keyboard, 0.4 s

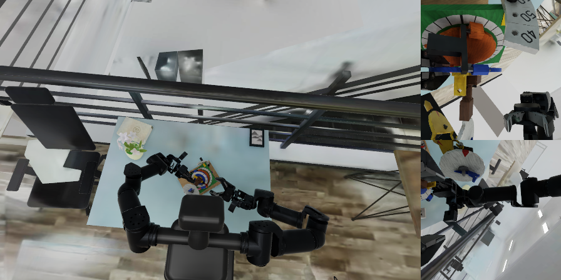R 35 1130 178, -89 6 45, 33 -59 73, 79. L -89 1313 235, 80 17 -57, -28 -73 -62, 6. Camera 1427, 2 93 37, 100 -2 0

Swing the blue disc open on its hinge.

L> a1 r2 w9 i4 e10 j3 x6
